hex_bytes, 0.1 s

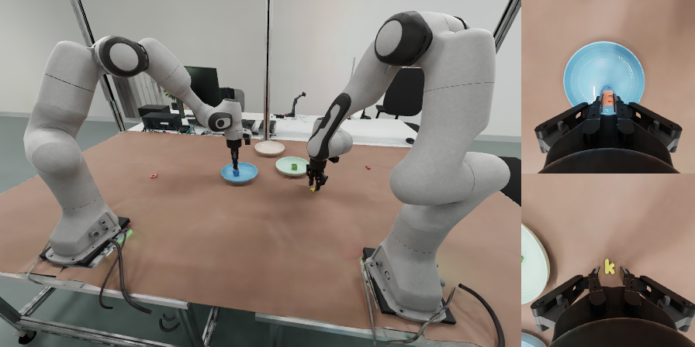R 264 591 850, 0 100 0, 42 0 -91, 40. L -129 550 974, 0 100 -1, 10 -1 -99, 18. Camera 625, 0 53 85, 100 0 0

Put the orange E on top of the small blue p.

802802823800800800880803804825800800800FEA
